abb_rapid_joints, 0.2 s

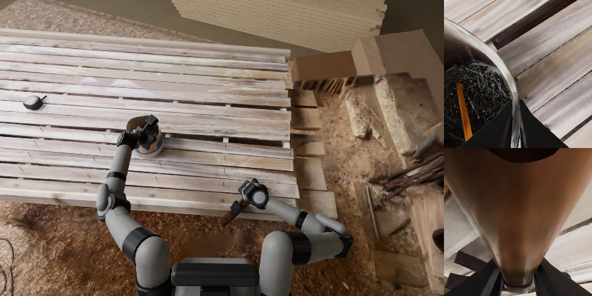R joints -32 55 -60 -123 -63 16 -85, 399 -170 143, 18 -27 -95, 73 68 -6, 27. L joints -47 35 -27 -61 17 38 -50, 636 298 248, 46 -37 -81, -62 -78 0, 6. Camera -81 0 1303, 54 -2 -84, 0 -100 2
T_ROB_R: MoveAbsJ [-31.9,55.0,-60.0,-123.3,-62.5,15.6,-84.8], vmax, fine, tool0;
T_ROB_R: g_MoveTo 26.9;
T_ROB_L: MoveAbsJ [-47.5,35.5,-26.6,-61.1,16.7,38.0,-49.7], vmax, fine, tool0;
T_ROB_L: g_MoveTo 6.2;

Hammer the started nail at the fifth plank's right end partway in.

T_ROB_R: MoveAbsJ [-32.5,54.0,-62.0,-121.4,-62.5,15.7,-82.0], vmax, fine, tool0;
T_ROB_R: g_MoveTo 0.0;
T_ROB_L: g_MoveTo 0.0;
